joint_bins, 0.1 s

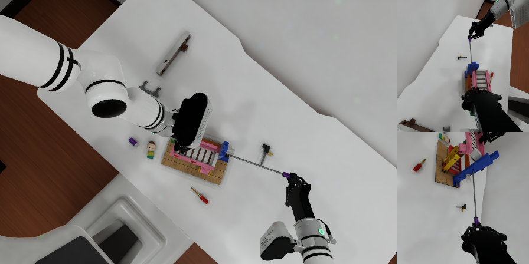R joints 31 79 33 57 -26 20 -168, 467 -223 128, 55 46 -70, 65 28 70, 13. L joints -95 -80 20 -86 29 -8 40, 360 38 172, 16 -36 -92, -92 -40 0, 7. Camera 319 -14 843, 9 9 -99, 68 -73 0

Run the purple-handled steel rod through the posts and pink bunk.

128 128 128 128 128 128 128 0 128 127 128 128 128 128 128 0
